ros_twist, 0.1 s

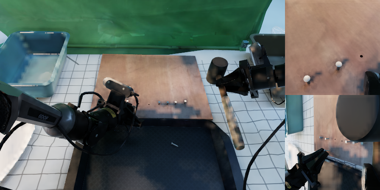R 415 -202 123, 29 79 -54, 0 -57 -82, 19. L 392 64 42, 71 -42 -56, -51 -86 -2, 6. Camera 0 47 531, 67 -3 -74, -1 -100 3

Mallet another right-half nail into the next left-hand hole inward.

right_twist: {linear: {x: 0.000, y: 0.000, z: 0.000}, angular: {x: 0.00, y: 0.00, z: 0.00}}
right_gripper: {position: 0.000}
left_twist: {linear: {x: 0.000, y: -0.003, z: 0.003}, angular: {x: 0.00, y: 0.00, z: 0.00}}
left_gripper: {position: 0.001}
